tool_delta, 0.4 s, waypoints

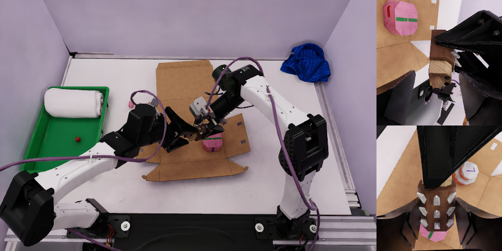R 35 767 447, -72 59 -36, -53 -13 84, 46. L -2 758 427, 71 47 52, 46 -87 15, 64. Camera 943, 0 85 52, 100 0 0

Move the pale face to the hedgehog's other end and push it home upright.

R500500500500500500456 L501506500499500500459
